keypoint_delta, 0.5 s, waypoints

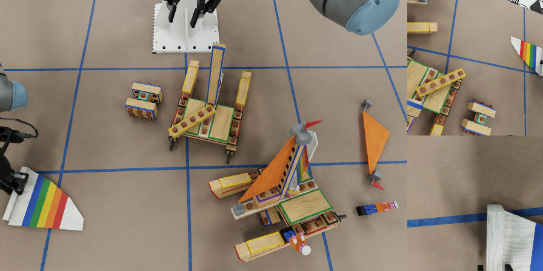R -515 787 166, -6 97 -25, 100 4 -7, 27. L -27 433 479, -32 91 -28, -93 -36 -12, 50. Camera 816, 4 91 41, 100 -5 0

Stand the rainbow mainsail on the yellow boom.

R500500500504500500495500501 L442578456463471504443499552
